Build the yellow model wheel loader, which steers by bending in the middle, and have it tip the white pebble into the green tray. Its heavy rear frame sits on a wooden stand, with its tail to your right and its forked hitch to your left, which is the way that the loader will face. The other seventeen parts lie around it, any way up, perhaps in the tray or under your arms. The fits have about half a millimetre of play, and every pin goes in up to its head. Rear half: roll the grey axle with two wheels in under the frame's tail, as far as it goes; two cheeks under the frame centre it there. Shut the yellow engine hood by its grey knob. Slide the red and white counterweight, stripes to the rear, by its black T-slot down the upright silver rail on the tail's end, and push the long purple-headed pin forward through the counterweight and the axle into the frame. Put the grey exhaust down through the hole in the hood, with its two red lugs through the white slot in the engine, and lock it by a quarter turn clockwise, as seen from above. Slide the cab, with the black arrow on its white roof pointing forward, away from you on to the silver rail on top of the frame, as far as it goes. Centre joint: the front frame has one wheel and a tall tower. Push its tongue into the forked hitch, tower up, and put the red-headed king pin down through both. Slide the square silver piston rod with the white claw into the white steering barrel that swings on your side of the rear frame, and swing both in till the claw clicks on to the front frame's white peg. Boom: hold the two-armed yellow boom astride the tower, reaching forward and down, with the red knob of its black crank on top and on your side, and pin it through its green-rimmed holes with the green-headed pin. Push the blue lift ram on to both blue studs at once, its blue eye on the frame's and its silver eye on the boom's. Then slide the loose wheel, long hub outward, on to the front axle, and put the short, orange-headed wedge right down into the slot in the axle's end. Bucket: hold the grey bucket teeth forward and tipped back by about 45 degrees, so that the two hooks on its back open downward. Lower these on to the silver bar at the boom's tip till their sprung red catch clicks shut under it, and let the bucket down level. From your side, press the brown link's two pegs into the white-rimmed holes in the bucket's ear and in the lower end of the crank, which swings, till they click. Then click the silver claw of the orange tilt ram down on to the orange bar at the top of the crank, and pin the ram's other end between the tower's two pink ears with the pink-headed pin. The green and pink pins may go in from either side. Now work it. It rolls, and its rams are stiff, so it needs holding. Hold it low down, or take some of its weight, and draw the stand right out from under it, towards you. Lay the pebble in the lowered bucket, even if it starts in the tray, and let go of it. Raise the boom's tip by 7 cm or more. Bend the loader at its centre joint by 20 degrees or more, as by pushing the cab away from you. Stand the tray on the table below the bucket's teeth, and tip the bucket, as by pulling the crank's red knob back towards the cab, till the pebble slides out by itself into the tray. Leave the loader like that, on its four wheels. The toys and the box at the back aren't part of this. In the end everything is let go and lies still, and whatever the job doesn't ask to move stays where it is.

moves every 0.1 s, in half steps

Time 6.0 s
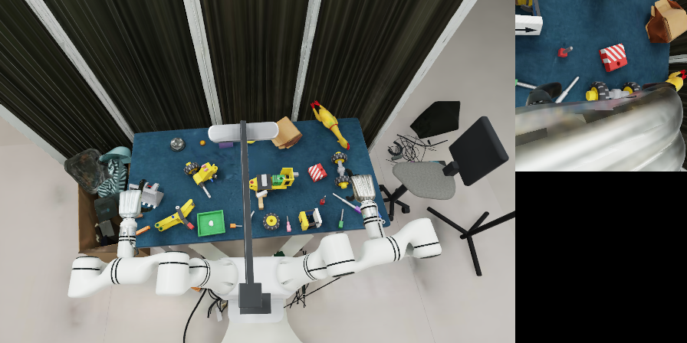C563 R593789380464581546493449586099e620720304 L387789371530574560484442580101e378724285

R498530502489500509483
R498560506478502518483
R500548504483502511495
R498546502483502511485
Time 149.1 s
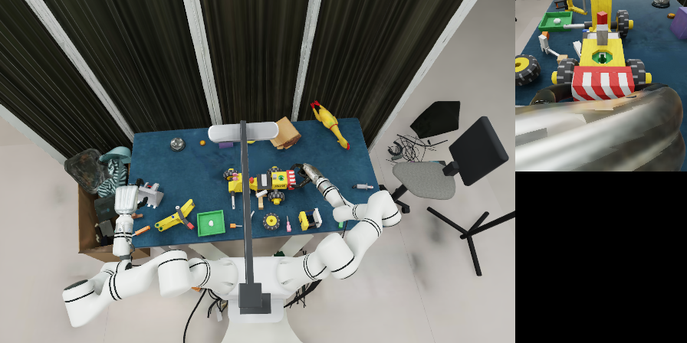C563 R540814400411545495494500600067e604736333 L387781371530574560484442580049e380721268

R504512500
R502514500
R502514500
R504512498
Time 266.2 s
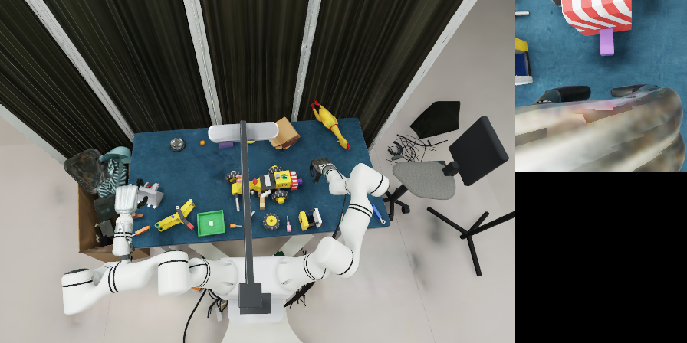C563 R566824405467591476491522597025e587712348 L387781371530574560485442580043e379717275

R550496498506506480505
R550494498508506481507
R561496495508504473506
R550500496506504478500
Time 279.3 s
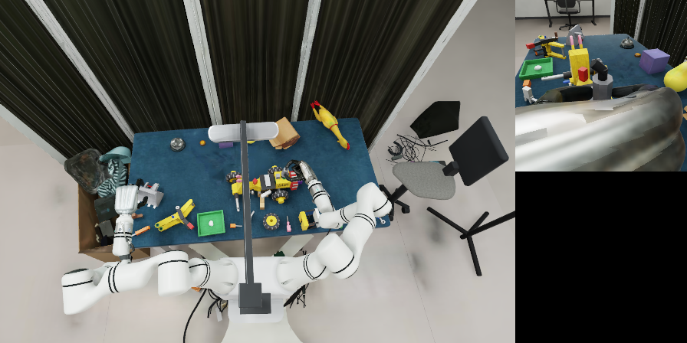C563 R530799401404523516516497599021e597735340 L387781371530574560485442580043e379717275

R502506500
R500506500
R500508500
R500510500
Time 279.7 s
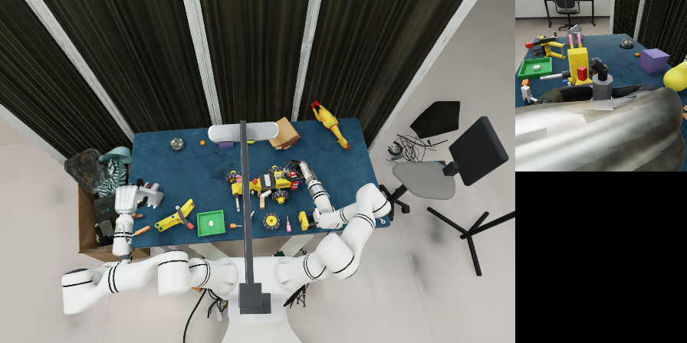C563 R530800402404522517516496599021e597736340 L387781371530574560485442580043e379717275

R500500500
R500500500500500500490
hold
hold
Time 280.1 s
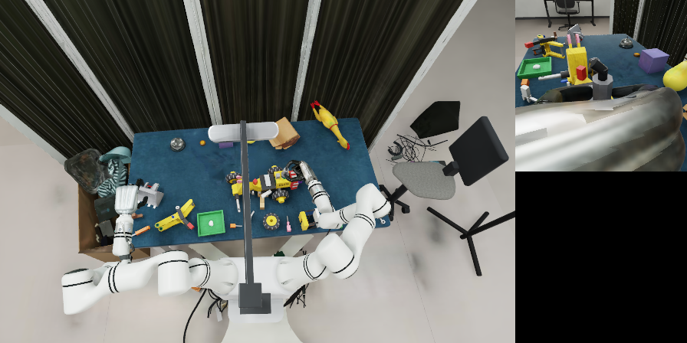C563 R530800402404522517516496599021e597736340 L387781371530574560485442580043e379717275

hold
hold
R498496500498494502490
R496494498496490502490
R500498500498492498490
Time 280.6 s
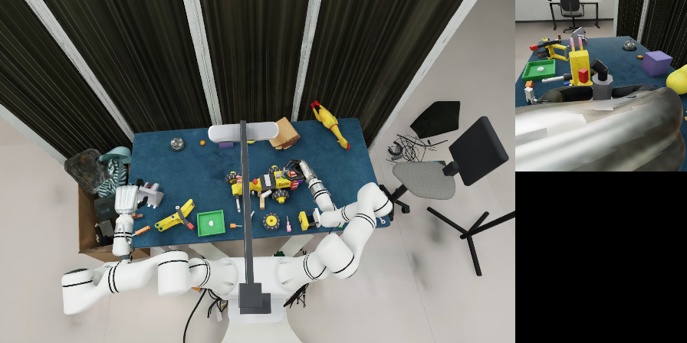C563 R530799402403521513513498599021e598735340 L387781371530574560485442580043e379717275

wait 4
R500502498
R500502496
hold
hold
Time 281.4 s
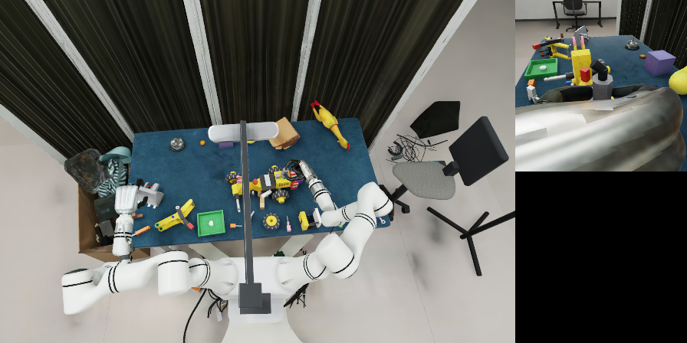C563 R530800401403522512511498599021e598734340 L387781371530574560485442580044e379717275

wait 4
R500502500
R500504500
R500506500
R500506502
R498508500
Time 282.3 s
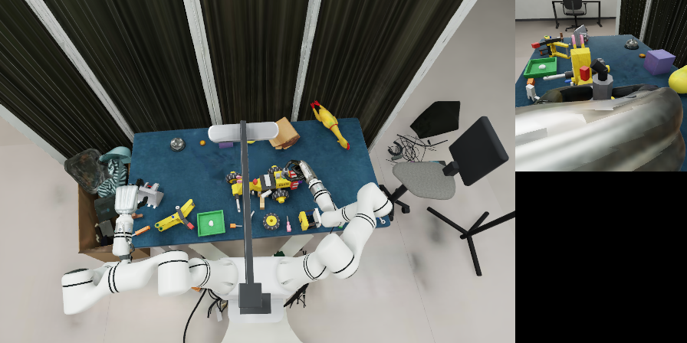C563 R530801402403522512512497599021e597735340 L387781371530574560485442580044e379717275

R498508500
R498508498
R500500500
R500500500
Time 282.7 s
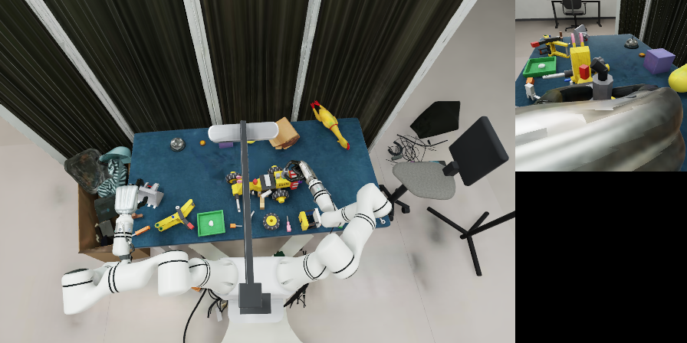C563 R530801402403522512512498599021e597736340 L387781371530574560485442580044e379717275

hold
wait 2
R498502500500496500490
R498504498500492500490
R498506498500490500490
